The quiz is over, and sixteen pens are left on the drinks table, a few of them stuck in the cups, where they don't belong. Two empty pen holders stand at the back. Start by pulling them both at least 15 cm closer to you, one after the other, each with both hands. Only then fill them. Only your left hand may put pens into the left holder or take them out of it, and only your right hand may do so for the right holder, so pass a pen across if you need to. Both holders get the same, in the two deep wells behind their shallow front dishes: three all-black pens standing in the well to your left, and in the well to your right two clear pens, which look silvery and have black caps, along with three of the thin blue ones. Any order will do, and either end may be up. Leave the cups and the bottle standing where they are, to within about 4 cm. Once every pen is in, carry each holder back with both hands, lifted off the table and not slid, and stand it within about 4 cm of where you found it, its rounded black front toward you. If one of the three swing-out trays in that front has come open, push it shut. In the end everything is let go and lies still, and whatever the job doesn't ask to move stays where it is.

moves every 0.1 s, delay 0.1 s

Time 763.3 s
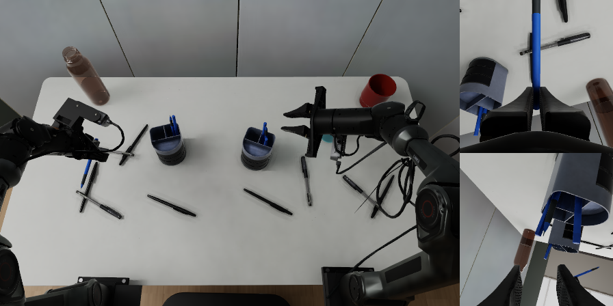C566 R536668346425559530485529405028 L421673333517590540410497543006

R527507499514496478500 L534476509515502494494
R527508500514496478500 L534476508515502494494
R527507500514496477505 L532475507515501494494
R526507500514496477505 L532475507516501494494
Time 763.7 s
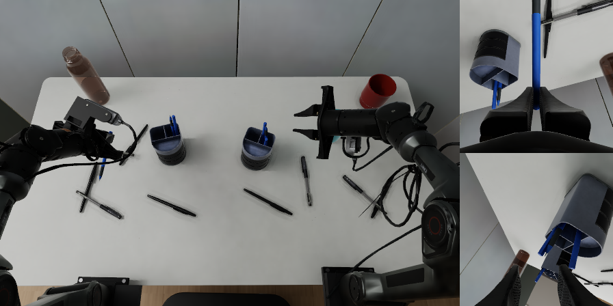C566 R544670347438569536498545411031 L432668335523582552410497544006

R526507500514495477500 L531475506516500493494
R524507501514494477500 L530475505516499493494
R524506501514494477500 L528475505515498493494
R524506501514494477500 L526474504515498493494
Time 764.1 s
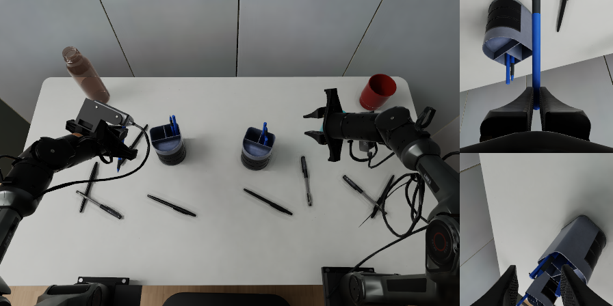C566 R550671347452576543515556419034 L441663336528572564410497543006

R523505501514493477500 L524474503514497492494
R523504501514493477500 L523474503514496492494
R522503501514493477500 L522475502514495492494
R522503501514493477500 L520476502514494492494
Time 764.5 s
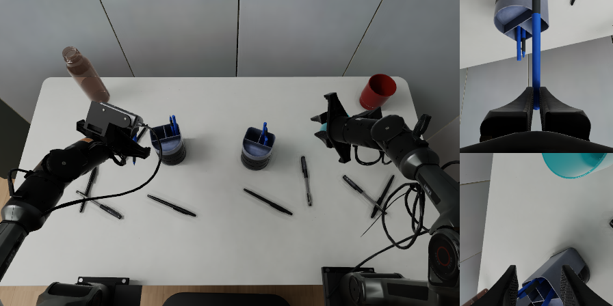C566 R556673347466579551534561429034 L449657337531560574408499539006

R522502500514492476500 L517477501513493493494
R521501500514492476500 L514479501511492493494
R521500500514492476500 L512481501510491494494
R521499501514492477500 L511482501509491494494
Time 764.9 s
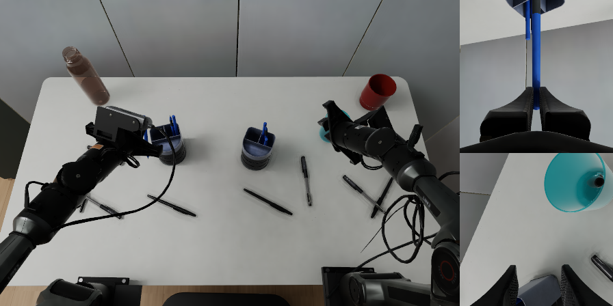C566 R562674346480578559554559440034 L455653338529549582405501533006

R520498500515492477500 L510484502508490495494
R520498500515491477500 L509486503507490496494
R519497499515491477500 L509490504506490498494
R519495499515491477500 L510494506504491499494
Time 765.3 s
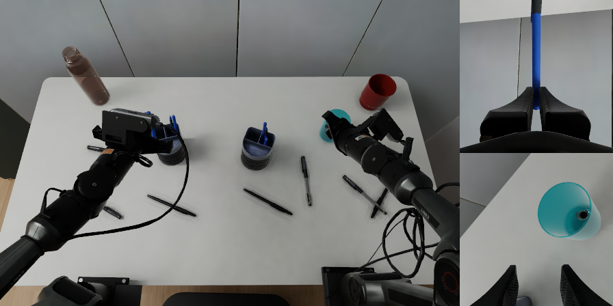C566 R568675346492573568572552453034 L459650338522541588403504522006

R519494498515492477500 L514495511504492501494
R518493498515492477500 L516495514504492501494
R514493500511494483500 L512494511504495501494
R513493500511495484500 L509496511503497501494
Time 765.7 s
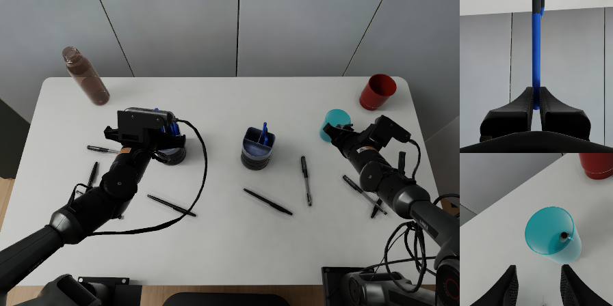C566 R573676344501565576586539466034 L463651341513539591401502514006

R513493500511495485500 L509497511503498500494
R514494500511495485500 L509497511503498500494
R512496503509496488500 L508496509503499500494
R509499505507497491500 L506496508
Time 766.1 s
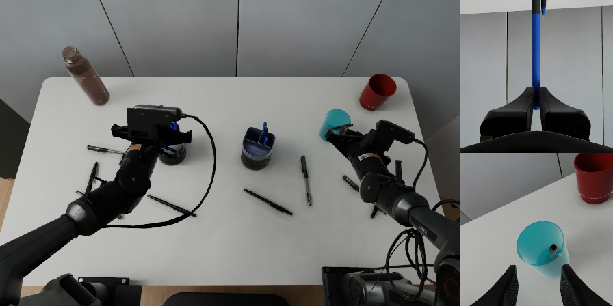C566 R577674344506557582592529474034 L465652344509539592401500510006

R507502506505498493500 L505496507
R506504505504499493500 L505496506
R506504505504499493500 L504495506
R506502504504499495500 L504494505
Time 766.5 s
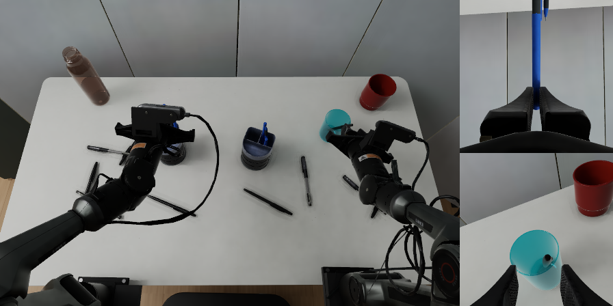C566 R578675346508553585594523476034 L466654346509539592401500510006

R504500502503499497500 L503493504
R503499501502499498500 L502492504
L502492503
R502499500 L502492503
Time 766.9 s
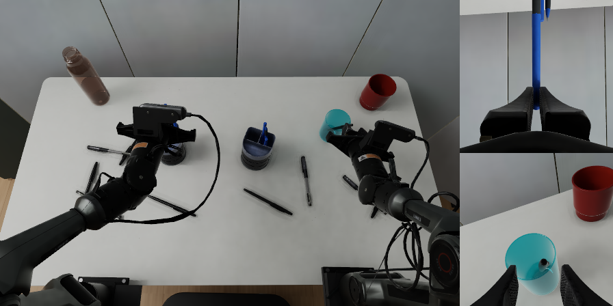C566 R579676347509551585595521477034 L466654346510539592401500511006

R502499500 L502493503
L501494502
L501496501
L501498501
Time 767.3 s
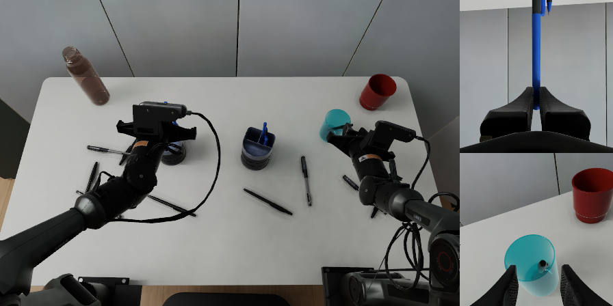C566 R580676347509550586595521478034 L467653347510537592401500511006

hold
hold
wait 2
R501504505 L498501504
R501509510500500499500 L497501509
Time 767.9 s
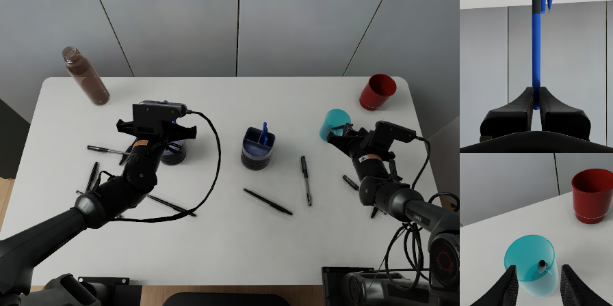C566 R580676347509550586595521478034 L467652347510537593401500510006

R501511515 L495502516
R501509519502500498500 L495503521
R501506518 L495503522499501498494
R501504515 L496503520
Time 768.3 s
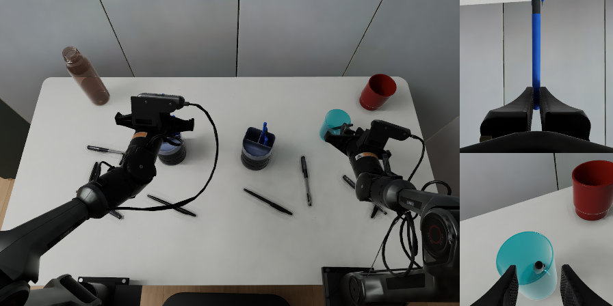C566 R580681350510552585596519478034 L465652353509536593400500509006

R501501511 L498505515
R500499509 L499508510
R500498507501500500467 L500512504
R500497506501500500467 L501515501
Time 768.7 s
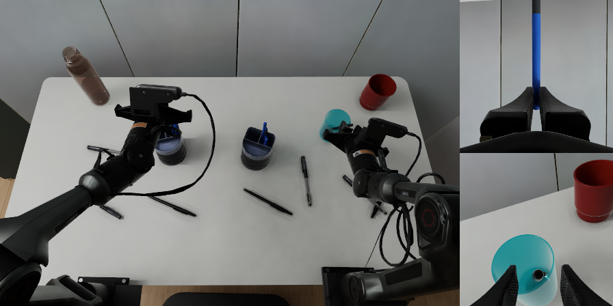C566 R580683353510551585596518478027 L464654358509536593400501510006

R500496505501500500481 L500522499
R500496504501500500494 L498527498
R500497503501500500494 L498532498
R500496503501500500494 L498534498
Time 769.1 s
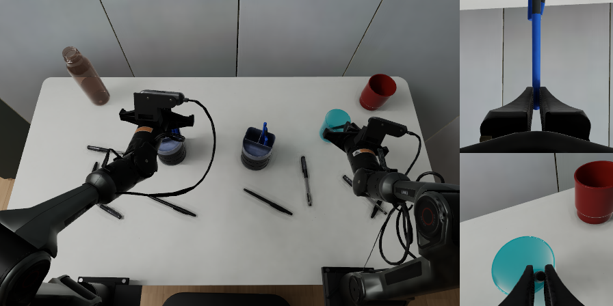C566 R580683353510551586596518478007 L464661358511537592401501511006

R500493501 L498534497
R501490499 L498533497
R501486496 L499527497
R502482495 L499522497
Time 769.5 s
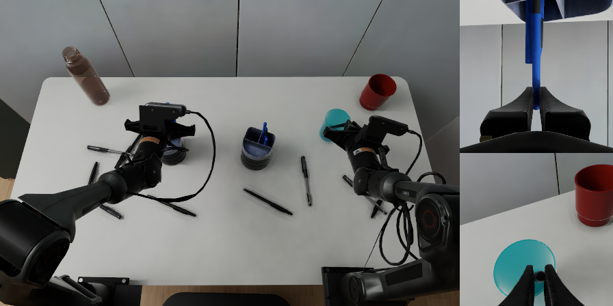C566 R580681354510550586596519478007 L464672357510537592401501510006

R502479493 L499514498
R502477492 L498509498
R503474491 L498505498501500500518
R504472491 L498503498500500500518
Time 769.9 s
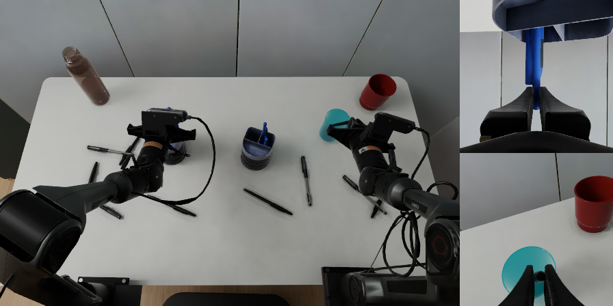C566 R581675352509550586596519479007 L464676357510537592401501510008

R504469490 L497494493500500500513
R504468489 L497486488
R504471490 L491477496498497493500
R503475490 L486472506496495487500
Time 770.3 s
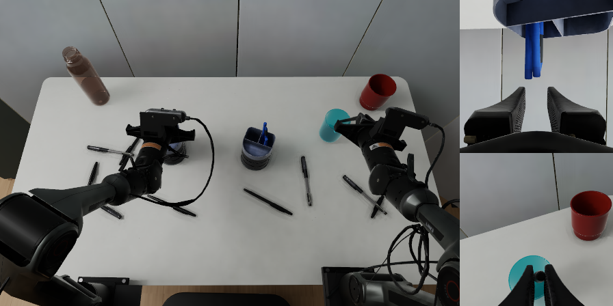C566 R582664349509549586596519479007 L463673356510536593401502510023

R502480492 L481476516494493482500
R502484493499501500494 L477480521492491479500
R497483494499499501494 L475489519490491479505
R493480494500496501494 L475495517488492479505
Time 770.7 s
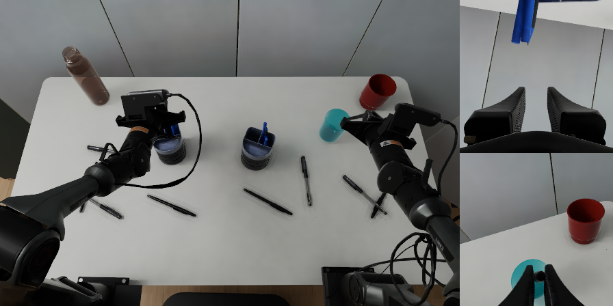C566 R583658347510550586596519478007 L458666362509540591402521501024

R483479496499492502494 L475502512486492481505
R476480497498490503494 L475506509485493482500
R470483498498488503494 L476512504484493483500
R467484498497487502494 L476518501482492484500
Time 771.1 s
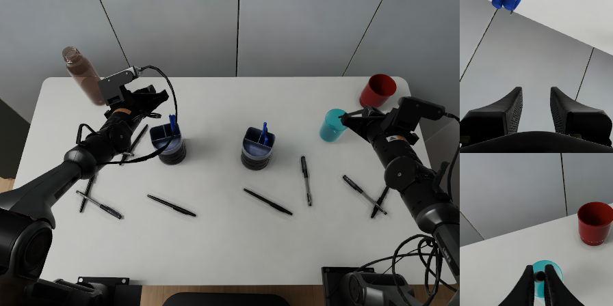C566 R578652346503551586596522484007 L449666367510551586409540487030

R465485498497486502494 L477522497481492486500
R464484497497487502494 L477523495480492486500
R463484496497487501494 L477524493480491487500
R463484495496488502494 L477525491479491488500
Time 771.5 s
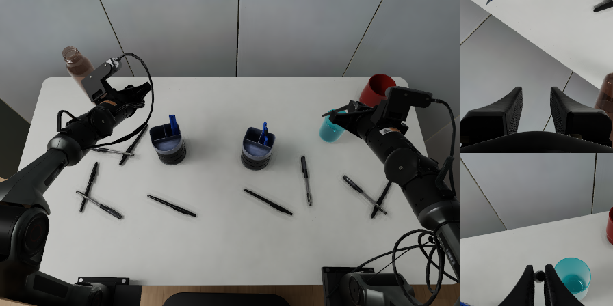C566 R568647347490554584597523497007 L441672368512565575419550470030

R464485494495488501494 L477525488479491489500
R464486494495488501494 L477525486479491489500
R464487493494489500494 L477525485479490490500
R464489493494490500494 L477524484479490490500
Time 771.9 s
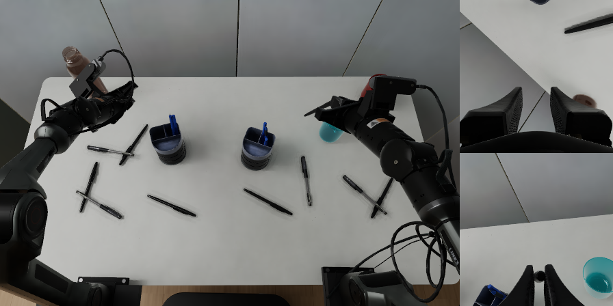C566 R556642346478557580597525509007 L433679365513578561429550450030

R465491493493491499494 L476523483479489491500
R465492492493491499494 L475522482479489492500
R465493492492491498494 L475522481479488492500
R465494492492492497494 L474521481479488493500
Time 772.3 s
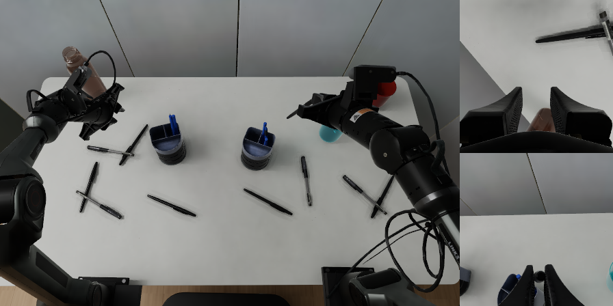C566 R545637344471561573595525517007 L425686362514589544441543432030

R466495491492493496494 L473520480479487493500
R466497491492494495494 L472519479479487494500
R466500491492495494494 L471519479479486495500
R466502492493496493494 L470519479479486495500
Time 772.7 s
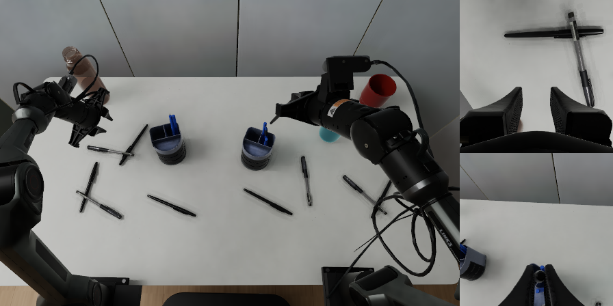C566 R533635343468568566595523523007 L415692357515596526455530416030

R467505492493498491494 L468519479479485496500
R468508493493499490494 L467519478479485497500
R471512494494500490494 L470520480482486498500
R473514494494500490494 L474522482484488498500
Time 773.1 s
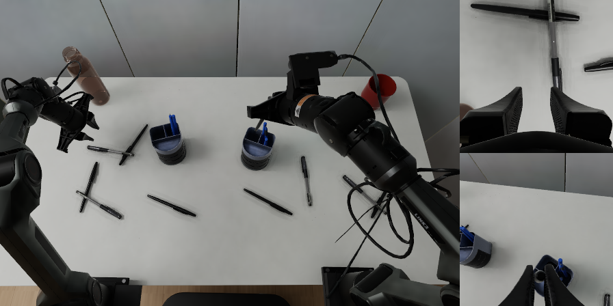C566 R522636341472575560596515525007 L404699353515599508471512405030

R477517496495500490494 L485523487489493498500
R481518498496500490494 L495523491494496498500
R489513498497500493494 L501514494497499499500
R492513499498501494494 L502513496
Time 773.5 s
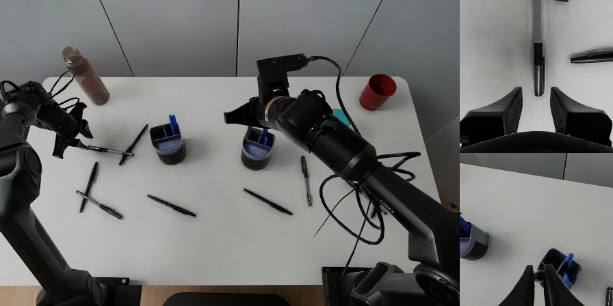C566 R514642341480580556597507525007 L399706350515599499478502402030

R493512500498501495494 L502514496
R494510500499501495494 L503513495
R496510501499500496494 L504512495
R498509501499500497494 L504509495
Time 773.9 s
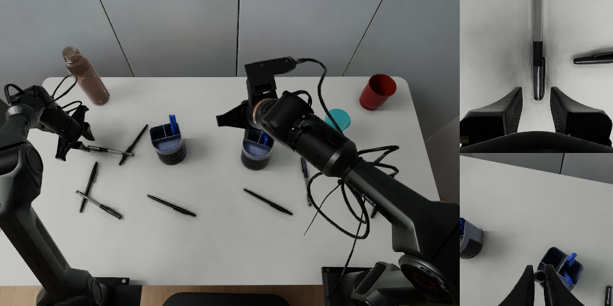C566 R511645341484582555597502524007 L398710350515599499479502402030

R498509502 L504508495
R498507501 L504507495
R498506502500500498494 L504506495
R498506504 L504506495
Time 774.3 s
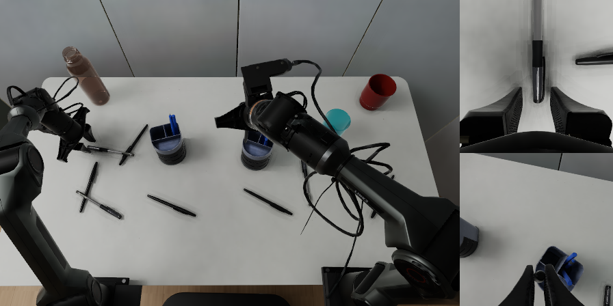C566 R511648342486583554597500524007 L398712350514599499479502402030

R498506504 L504505495
R498503503 L504504495
R498501501 L504503495
L504502495
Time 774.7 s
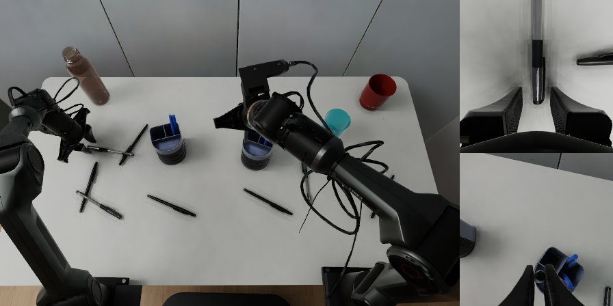C566 R511650343487583554597499525007 L398713350514599499479502402030

L504502496
L503501498
L502500499
hold
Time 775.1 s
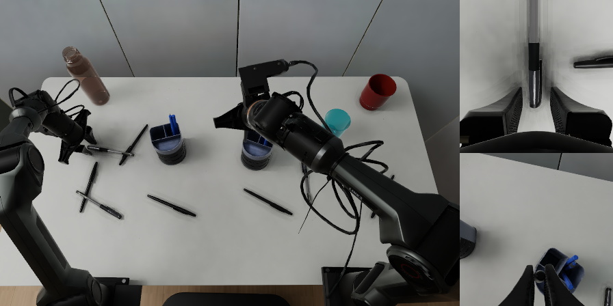C566 R511650343487583554597499525007 L399714349515599498480501402030

hold
hold
hold
R502500503 L500500500500500500470
R504500507 L501500499500500500470
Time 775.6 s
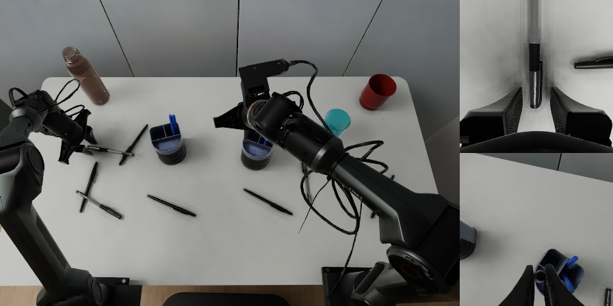C566 R511650343487583554597499524007 L399713349515599498479501402023

R507500513501500499494 L501501499500500500484
R509500519 L500501499500500500488
R509499520502499500494 L501500499499500499488
R509498519 L501499499499500499488
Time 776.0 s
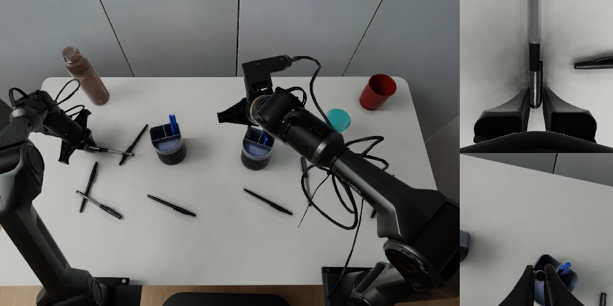C566 R513651347489583555597497524007 L399714349515599498479501402013

R505501513 L501491499
R502503509 L501484499
R500509505 L499474505504500501490
R499514502 L497463513508501502490
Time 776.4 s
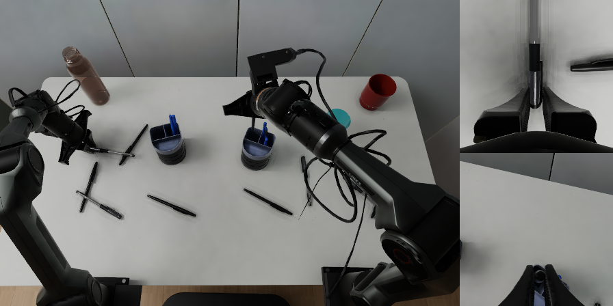C566 R515651352488582556597497524007 L399713348516599497479500402013

R499522500 L496457523514502503490
R499528500 L497456527517503504490
R500521501 L498467522514503503490
R500525501 L498467524516503504490
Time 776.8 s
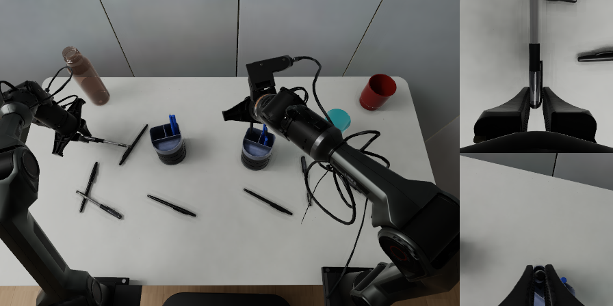C566 R515658352487582556597498525007 L399702353514599508477511403013

R500530501 L500465526517504504490
R500536501 L502460528520505505490
R500538501 L505457529521506505490
R500531501 L508457527521506506490
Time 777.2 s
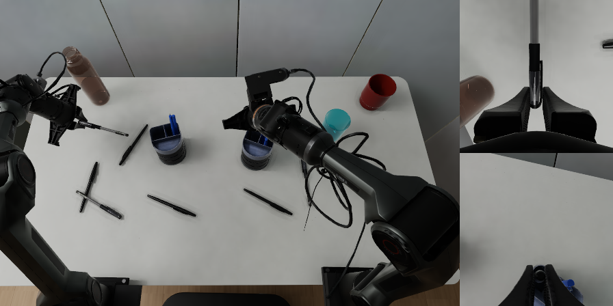C566 R514668352488582556597498525007 L399692361511596524472527408013

R500525501 L509457526521506506490
R500515501 L512456525521506506490
R500509500 L513455524521507506490
R501504500500500500518 L515454522520507507490
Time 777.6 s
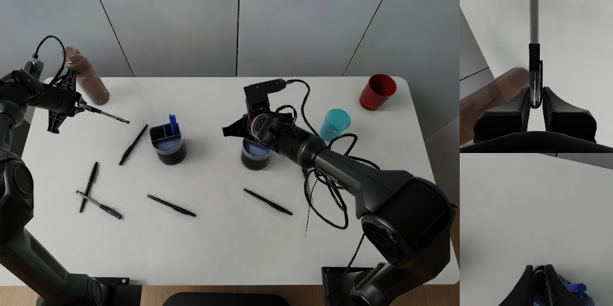C566 R514676352487582556597498525007 L402681368509590543464543417013

R501502500500500500518 L517454520520507507490
R503492497499500500513 L519454518520507507490
R504483493 L521454517521507507490
R516479486498500496500 L522456514520507507490
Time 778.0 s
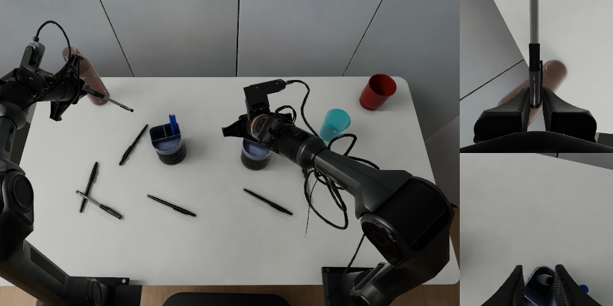C566 R514676352487582556597498525024 L408669373508580559455556431013

R527476482497500494500 L522457512519507507490
R527481483496499493500 L517464508515505506490
R532492480494498492500 L515467506514504505490
R538499478492498491500 L516468505513504505490
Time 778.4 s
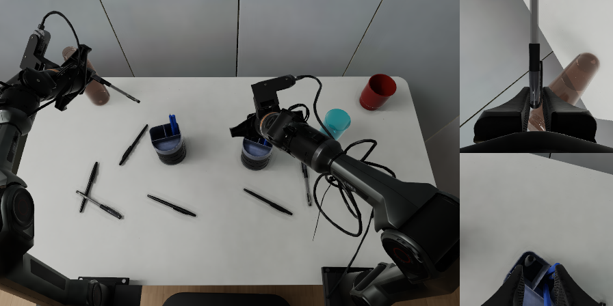C566 R520668348490583555596494527024 L415659376508569571447564444013

R543502475490497490500 L518468504514504505490
R532502481492498492500 L513473504511503504490
R531505481492497493505 L513473502511503505490
R534509480491496493505 L516472501512503505490
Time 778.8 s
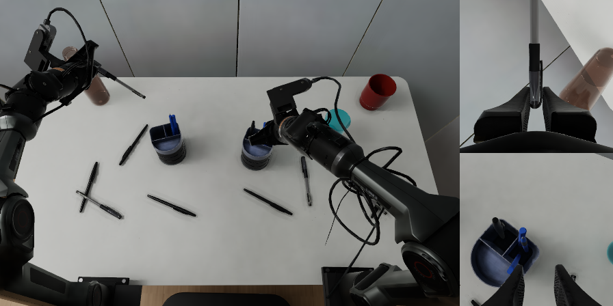C566 R531668342496588548594487530025 L421653377509562578442567454013

R540511477490495492500 L520469500514504506490
R530508481491496494500 L514473501511503504490
R529511481491495494500 L515473499511502505490
R531514481490495494500 L517473496512502505490
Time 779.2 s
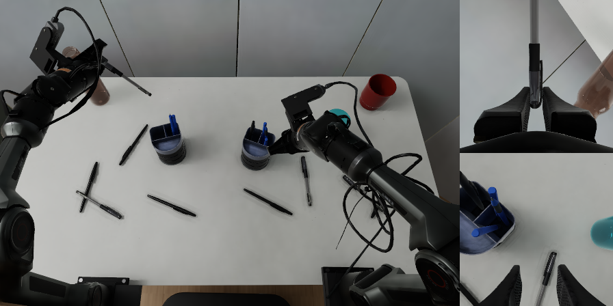C566 R541671337501591541592483536028 L427648376510555583437568463013

R537517479488494493500 L522470495513503506490
R528513483490495495500 L516474497511503505490
R528514485489495495500 L516475495511503505490
R531516485488494495505 L519475492512503506490
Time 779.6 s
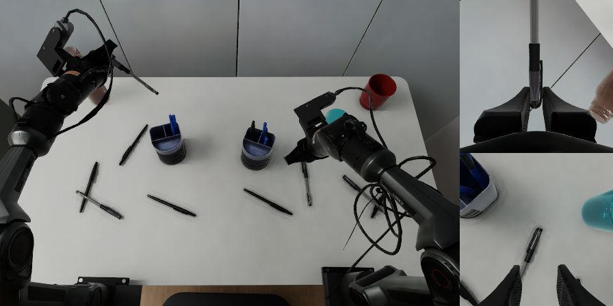C566 R551676333505595532588481543028 L433643375511547588432568472013

R536520484486494494505 L523474489513503507490
R527518485488495495500 L517477492511502505490
R526520485487495496500 L517479490511502506490
R530522486486495496500 L520480486511502507490
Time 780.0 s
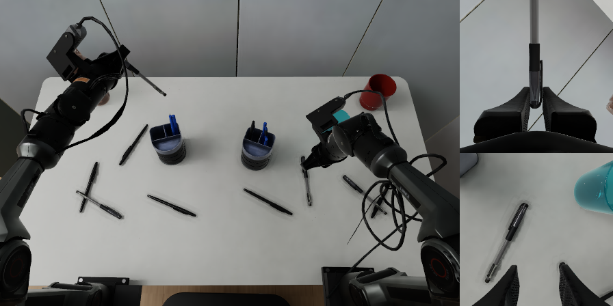C566 R561680330509597522584481551032 L440639371512539591427566481013

R535525485484494495500 L525479483512502508490
R536527483482494495500 L526481479512502510490
R536527483481495496500 L524484477511502511490
R535526483481495496500 L522487476510501511490
